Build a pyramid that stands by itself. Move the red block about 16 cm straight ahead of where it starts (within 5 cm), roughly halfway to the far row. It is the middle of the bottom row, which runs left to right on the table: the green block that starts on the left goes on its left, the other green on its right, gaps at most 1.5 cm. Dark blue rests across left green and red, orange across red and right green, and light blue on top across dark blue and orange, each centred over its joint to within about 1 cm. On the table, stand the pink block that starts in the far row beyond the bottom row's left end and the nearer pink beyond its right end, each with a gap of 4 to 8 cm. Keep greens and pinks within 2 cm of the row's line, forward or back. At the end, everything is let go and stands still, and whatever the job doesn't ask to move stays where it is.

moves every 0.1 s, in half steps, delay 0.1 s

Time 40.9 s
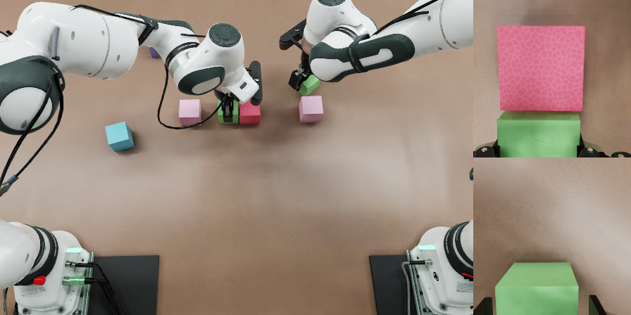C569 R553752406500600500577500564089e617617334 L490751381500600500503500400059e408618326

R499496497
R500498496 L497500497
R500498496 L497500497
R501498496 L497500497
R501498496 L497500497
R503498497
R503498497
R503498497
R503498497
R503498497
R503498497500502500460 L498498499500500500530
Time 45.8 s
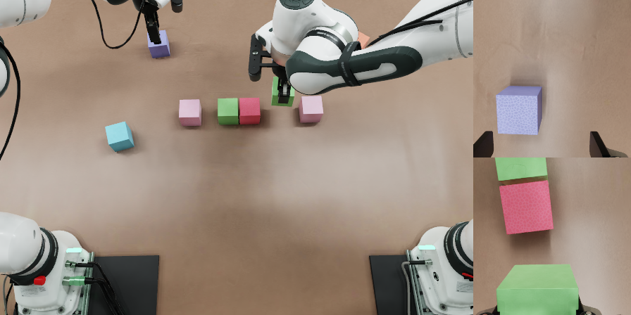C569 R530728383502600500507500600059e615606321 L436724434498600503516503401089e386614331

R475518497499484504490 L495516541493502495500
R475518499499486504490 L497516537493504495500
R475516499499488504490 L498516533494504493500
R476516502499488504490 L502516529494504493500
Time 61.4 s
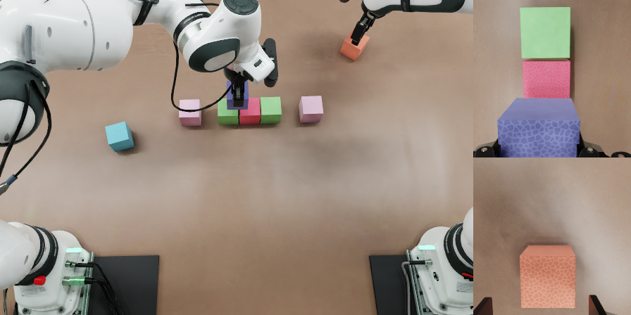C569 R596738439500600498560502580089e633619339 L497729381498600499502499400059e407612321

R493554519 L507530498
R495548519 L507524498
R495544519 L507522498
R495536519 L507522498
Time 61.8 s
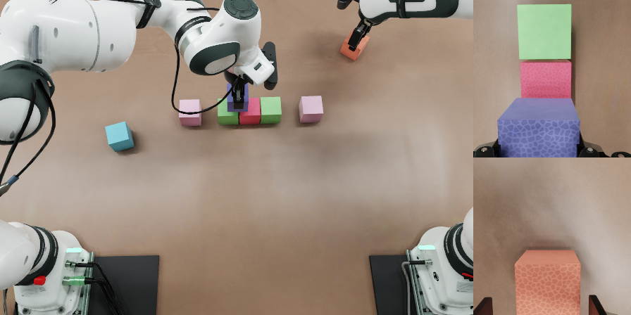C569 R595744439499600497560503580089e633622341 L498731381498600499502499400059e408613322

R495534519505502498500 L507524498
R495534519505502498500 L507526498
R496534522505500498500 L508526496
R496536522506500496500 L506528496
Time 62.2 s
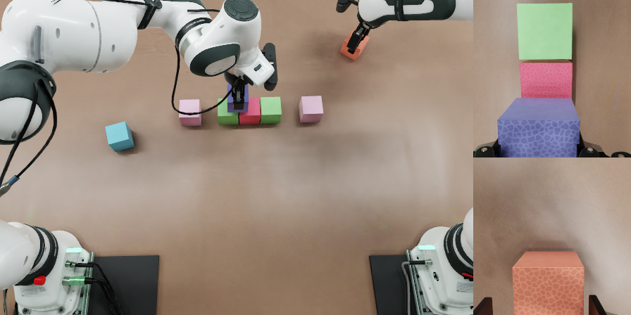C569 R595747438499600497560503580089e632623342 L498733381498600499502499400059e408614322

R495532524508500496500 L506524496
R495526524508500496500 L506520496
R495522524508500496500 L505516498
R496518522506502496500 L505514498
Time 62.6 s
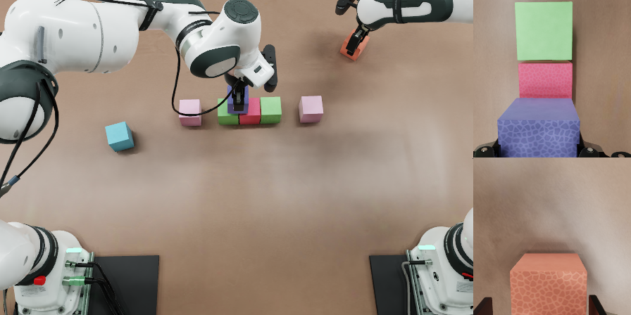C569 R595749438499600497560503580089e632624342 L498734381498600499502499400059e409614322

R496518522506502496500 L503514497
R496518522506502496500 L503510499
R496516522505502498500 L501506498
R496512518 L500500500
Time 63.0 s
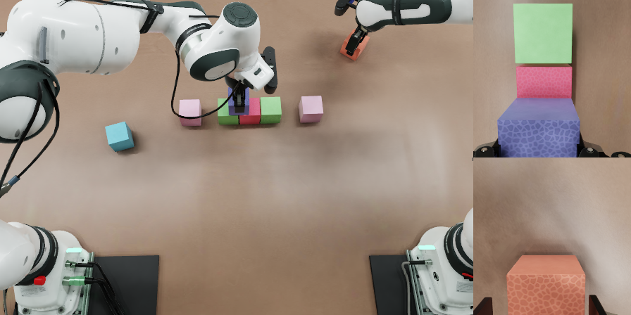C569 R595750439500600499559501580089e632625343 L498736381500600499503499400059e409615323

R497506514
R499500508
R499496504
R498496499
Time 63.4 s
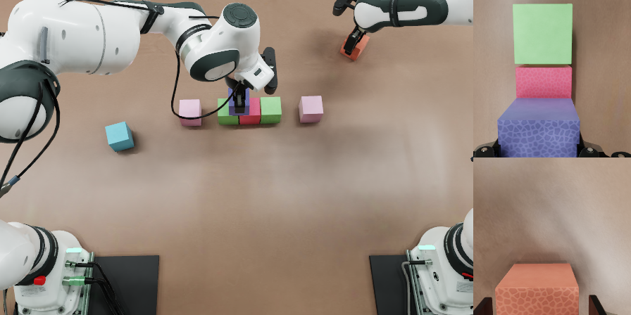C569 R595752441500600500560500580089e632627344 L498736381500600499503499400059e409615323

R500496496
R500498494
R500498494
R500498494
R500498494
R500498494
R500498494
R500498494500500500460 L500498500500502500530
R500498494500500500460 L500498500500502500530
